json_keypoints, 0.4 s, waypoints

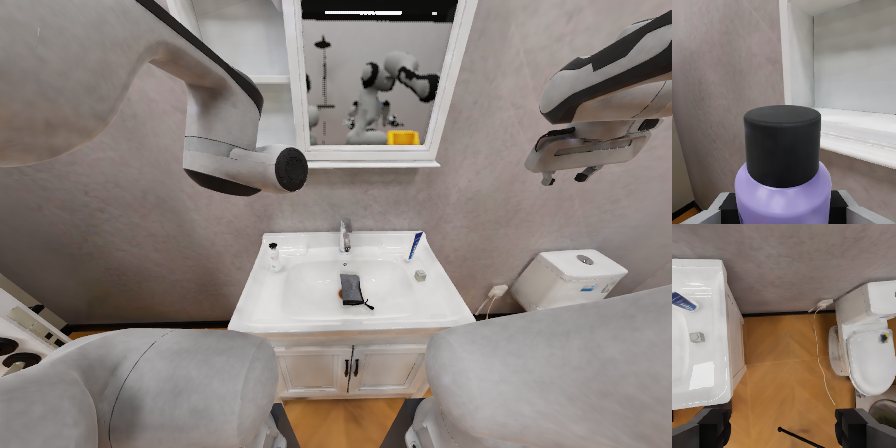R 366 -558 429, 9 -17 -98, -9 -98 16, 60. L 432 263 437, 73 64 -24, 65 -76 -5, 41. Camera -98 25 612, 83 -3 -55, -3 -100 0
{"right": {"points": [354.8, -537.7, 547.1, 369.3, -518.8, 422.9, 362.3, -597.1, 435.7]}, "left": {"points": [344.2, 187.0, 465.4, 452.0, 240.1, 435.5, 412.6, 286.7, 438.3]}}

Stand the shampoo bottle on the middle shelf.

{"right": {"points": [354.9, -537.8, 547.1, 369.6, -518.7, 422.9, 362.5, -597.0, 435.6]}, "left": {"points": [354.9, 213.7, 618.9, 469.8, 247.4, 590.5, 443.2, 295.1, 591.7]}}
